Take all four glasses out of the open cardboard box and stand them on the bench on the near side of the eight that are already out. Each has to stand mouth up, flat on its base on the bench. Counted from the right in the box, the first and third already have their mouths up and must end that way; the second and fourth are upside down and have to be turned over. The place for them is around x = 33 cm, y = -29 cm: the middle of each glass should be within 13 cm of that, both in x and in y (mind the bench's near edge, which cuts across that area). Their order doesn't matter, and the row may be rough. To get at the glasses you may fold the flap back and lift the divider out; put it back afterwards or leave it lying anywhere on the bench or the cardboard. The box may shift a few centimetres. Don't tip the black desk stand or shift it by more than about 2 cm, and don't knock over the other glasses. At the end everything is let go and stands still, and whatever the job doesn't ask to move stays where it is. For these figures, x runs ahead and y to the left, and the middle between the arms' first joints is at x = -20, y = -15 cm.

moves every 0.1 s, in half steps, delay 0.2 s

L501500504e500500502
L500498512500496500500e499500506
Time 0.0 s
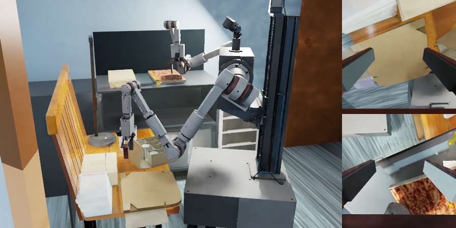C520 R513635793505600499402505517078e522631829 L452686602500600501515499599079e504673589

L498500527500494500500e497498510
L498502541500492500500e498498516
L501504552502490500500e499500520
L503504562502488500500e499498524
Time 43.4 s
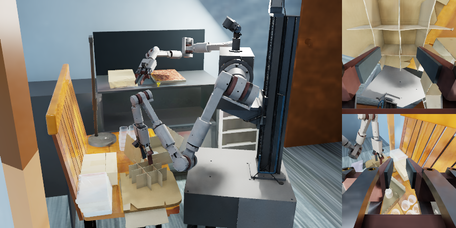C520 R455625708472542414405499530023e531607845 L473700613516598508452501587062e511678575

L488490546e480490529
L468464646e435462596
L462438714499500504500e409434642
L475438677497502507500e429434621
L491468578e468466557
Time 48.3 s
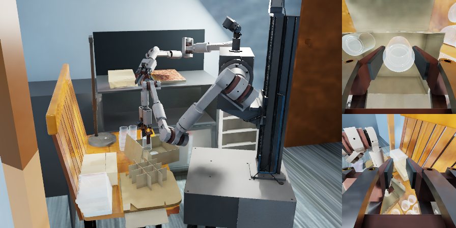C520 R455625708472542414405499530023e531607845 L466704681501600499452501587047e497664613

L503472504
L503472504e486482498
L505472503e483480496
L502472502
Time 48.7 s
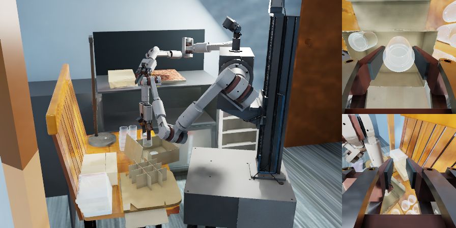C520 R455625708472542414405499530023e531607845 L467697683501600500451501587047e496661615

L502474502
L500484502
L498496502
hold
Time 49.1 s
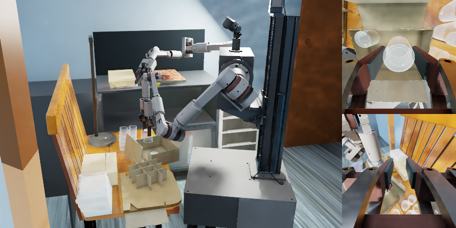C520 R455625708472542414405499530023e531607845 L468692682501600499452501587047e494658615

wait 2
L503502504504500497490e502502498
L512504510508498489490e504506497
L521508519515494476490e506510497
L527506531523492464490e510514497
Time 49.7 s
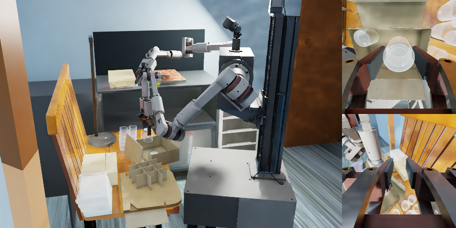C520 R455625708472542414405499530023e531607845 L468692683503600501451500587047e494658615

L530496540532490457490e513518494
L531480550541486450490e515520492
L528460557551482444490e519524491
L516438558556478441490e523526493
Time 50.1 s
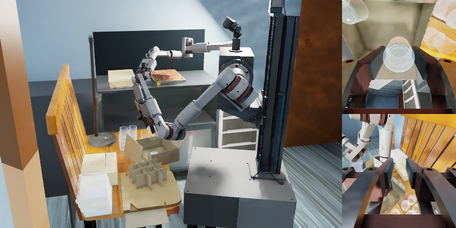C520 R455625708472542414405499530023e531607845 L474691691530593523445497583047e495661614

L496414553560476441490e523524495
L474394542566472440490e523524495
L453380523567470444490e525526494
L427376496565468448490e526524496
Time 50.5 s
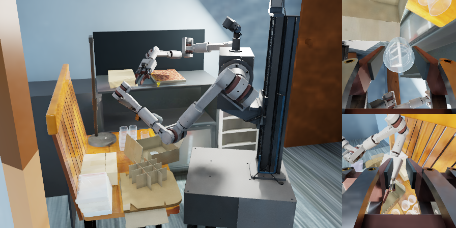C520 R455625708472542414405499530023e531607845 L475671705557545569427490567047e501667612

L411384472562468453490e524520499
L400396452559468457490e524520499
L407416441551470464490e522518499
L418436439542474472490e518514501
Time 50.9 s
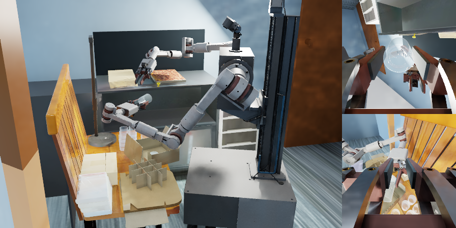C520 R455625708472542414405499530023e531607845 L460648702547493588412492546047e505671612

L440458446531482479490e512510502
L465480465516490488490e506504501
L486494488505496495490e502502500
hold
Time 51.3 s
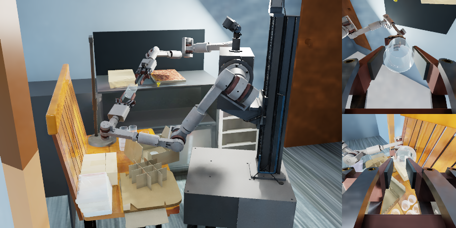C520 R455625708472542414405499530023e531607845 L444635689526459587404500528047e509673612

hold
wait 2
R497500490
R493502479
R494504475
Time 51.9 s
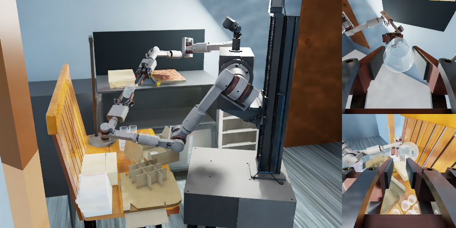C520 R455626707473542414405499530023e530607845 L443634689525458587404500528047e509674612

R495504477 Le496504474
R495502477 Le495506468
R495504477 L504506501
R495506477
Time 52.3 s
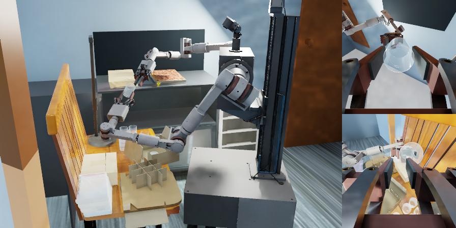C520 R454627703473542413404500530023e527607842 L443634690525458587404500528047e509674610

R495506477
R495508477 Le494502471
R493510479 Le494504471
R493512479
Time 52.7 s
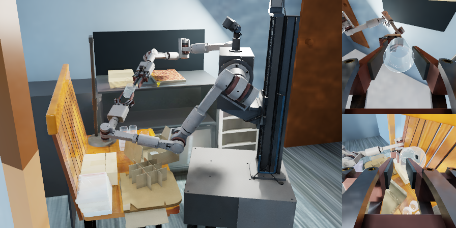C520 R452628698473542414404500530023e524607838 L443634689525457587404500528047e509675608

R495512479
R495508480
R496506486
R499504494500500500476 Le495500479
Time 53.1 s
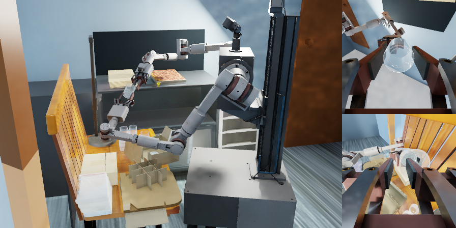C520 R451630693473542414404499529023e521608835 L443635689525458587404501528047e508675605

R502500498500500500476 Le495500480
R500500500500500500488
hold
hold
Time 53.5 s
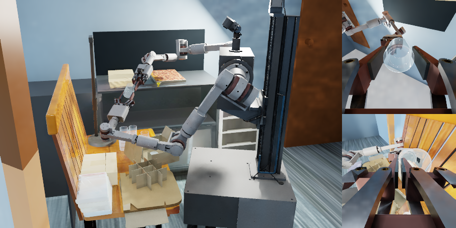C520 R450630692473542414405499530004e520608834 L444634689526458587404500528047e508675603

hold
L500498500500500500519
L500498500500500500519
L500500500500500500516
hold
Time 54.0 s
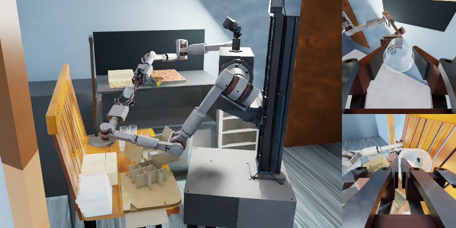C520 R450631692473543414405499530004e520608834 L443634690525458587404501528060e508675603

hold
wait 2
R503492510 L497492490
R505484518 L495486482
R505484521 L493484481
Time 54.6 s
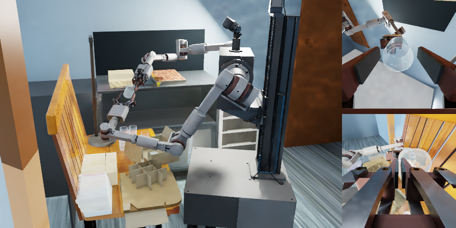C520 R451631692473543414404499529004e521608835 L443634689525458587404501528064e508675603

R505482521 L493484479
R505482521 L493482479
R505482521 L495482480
R505482521 L495482479e491496477
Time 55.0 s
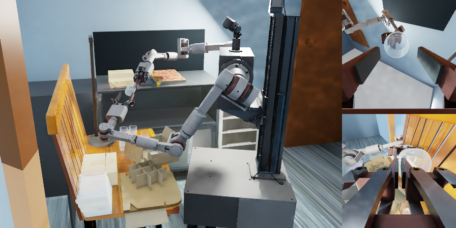C520 R452628696473543414404500529004e523607837 L442632685525458587404501528064e507675601

R505482520 L493484479e490494475
R502490512 L496492488
R499498504 L500498498
hold
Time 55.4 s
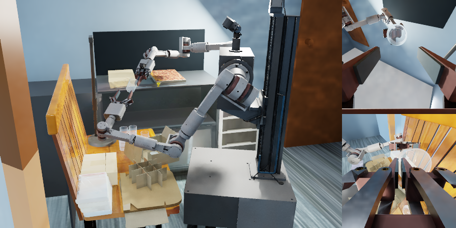C520 R453625700473543414404500530004e525605840 L441629681525457587404501528064e506674597

hold
R506526499508498499497e495494495
R520598499530488498497e481482479
R536680513558478494497e463468457
R545732548580470493497e451456438
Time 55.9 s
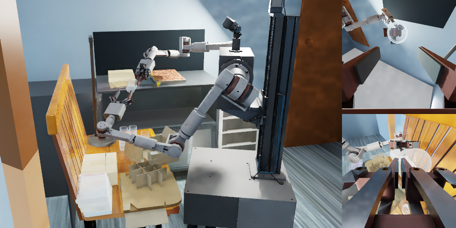C520 R454629701475547416404498528004e524604838 L441629681525457587404501528064e506674597

R545740603592468493497e450448430
R534708651596470492497e455444426
R515650678590474495497e461444429
R499588662572482498497e473452441
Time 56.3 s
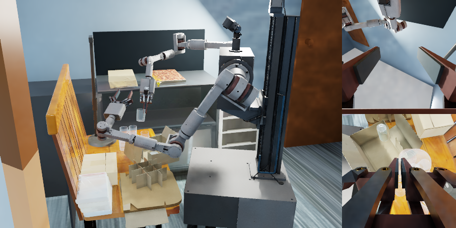C520 R464683723496593464400495500004e515594825 L441629681525457587404501528064e506674597

R495538606544490500497e485470464
R496510539516496500497e494488485
R499502506
hold
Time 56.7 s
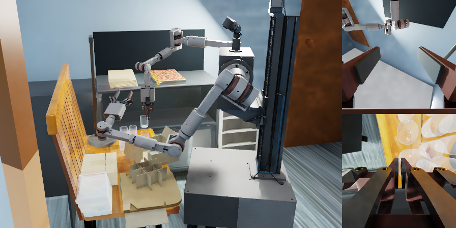C520 R464694746498600499401498489004e510587817 L441629681525457587404501528064e506674597

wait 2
R500510500
R500522502
R498526502
R500528500
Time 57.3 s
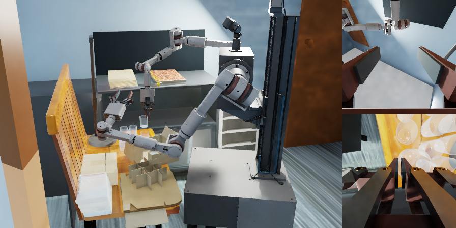C520 R463696746498600499401498489004e510587816 L441629681525457587404501528064e506674597

R502526500
R502526502
R500528500
R500528500
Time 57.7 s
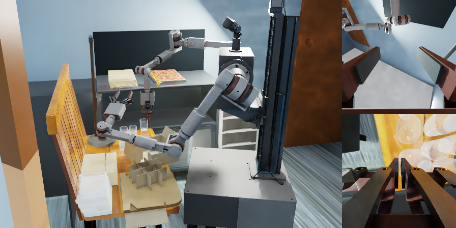C520 R463701747498600500401498489004e509590816 L441629681525457587404501528064e506674597

R502528500
R502528500
R500528500
R500526500
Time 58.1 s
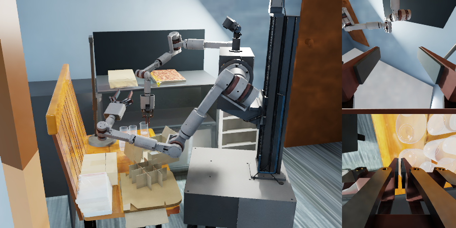C520 R463707746498600500401498489004e509593815 L441629681525457587404501528064e506674597

R502526500
R502524502
R500520502
R500516500
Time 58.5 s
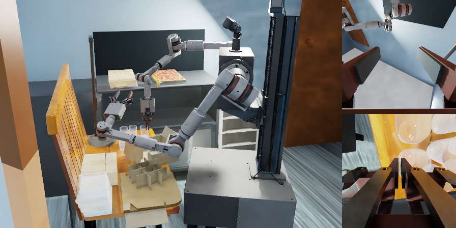C520 R463712746498600500401498489004e508596814 L441629681525457587404501528064e506674597

R500508500500500500521
R500502500500500500521
R500500500500500500516
hold
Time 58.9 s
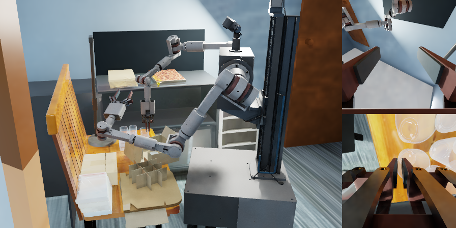C520 R463715747499600500401498489014e508598814 L441629681525457587404501528064e506674597

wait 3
R500490500
R502480500
R500476500
R500474500
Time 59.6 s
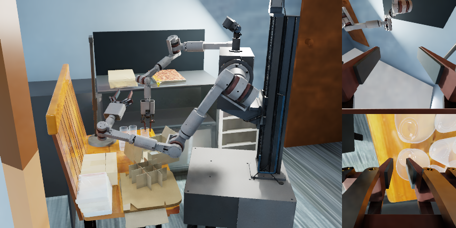C520 R463714746498600500401498489023e508597814 L441629681525457587404501528064e506674597

R500474500
R500476500
R500476500
R500474500
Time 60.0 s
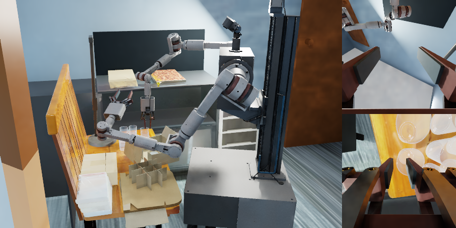C520 R463709747498600500401498489023e508594815 L441629681525457587404501528064e506674597

R498484500
hold
hold
hold
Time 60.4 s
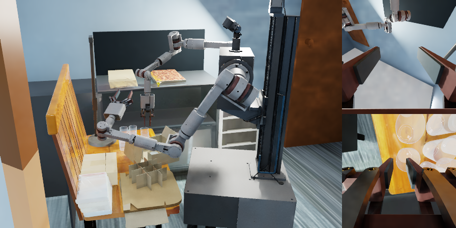C520 R463705747498600500401498489023e509592815 L441629681525457587404501528064e506674597

R503494481492502499500e503504506
R512472432469508498500e512516529
R515434381445514498500e526532555
R506382358427520498500e541542573
R486322361414526504500e555546585
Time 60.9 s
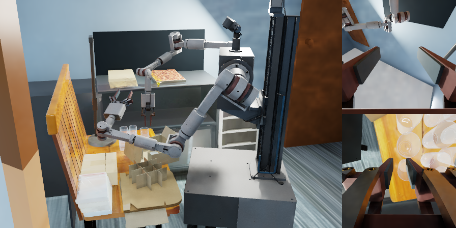C520 R465700736499599484400497493023e511594820 L441629681525457587404501528064e506674597

R472280401414530506500e565544590
R462260447420530507500e568538581
R460270492433528510500e567530571
R470314516449522509500e556520555
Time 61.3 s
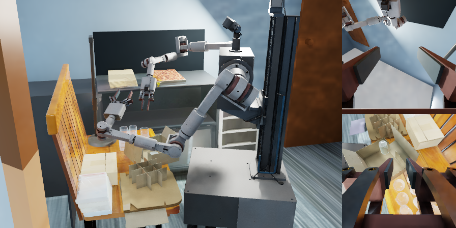C520 R460652708484564425402497518023e524604838 L441629681525457587404501528064e506674597

R482392519471512506500e535512531
R492460511490506503500e514504512
R500494502
hold
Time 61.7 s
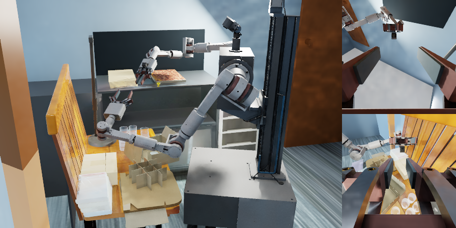C520 R455626711472542414405499530023e532607846 L441629681525457587404501528064e506674597

hold
hold
L505504503498502502500e498498500
L518516514492504503500e500500502
L532534528484508504500e503502504
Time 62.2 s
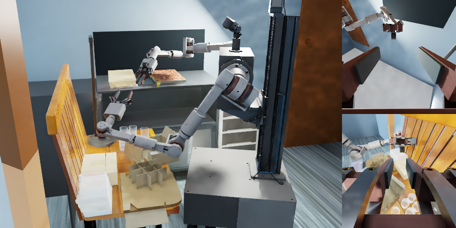C520 R456626710472543414405499530023e532607847 L441629681525458587404501528064e506674597

L550554537477514507500e503502506
L563568544469518510500e503502508
L573582546463520511500e506506511
L581596541460520514500e510508513
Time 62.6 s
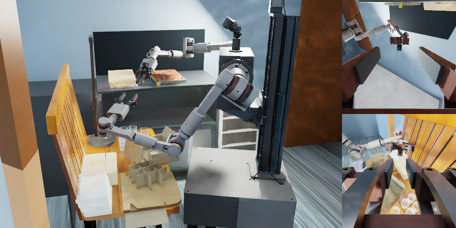C520 R456626710472543414405499530023e532607847 L449637687534472590407500536064e505674597

L586610534456522516500e512508512
L584616522450522517500e510508515
L578622511446520520500e510508517
L570620498445518522500e512508516
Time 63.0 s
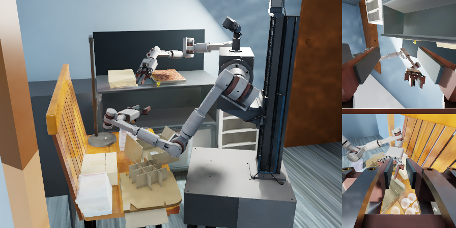C520 R456626710472543414405499530023e532607847 L469663695552513585414506551064e507675601

L560616483443516522500e511508519
L544608471443512524500e511506519
L531594461445510526500e513506518
L519578453447506528500e513506520
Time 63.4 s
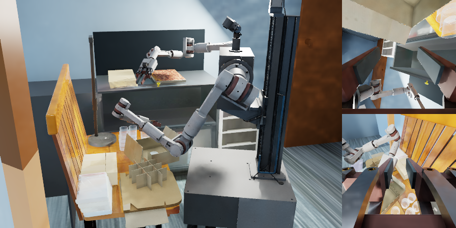C520 R456626710472543414405499530023e532607847 L481686693555550567419514556064e509677604

L509560452450500529500e513508518
L499546450454498529500e513506518
L493528451458496530500e513506520
L489514453462492530500e513506518
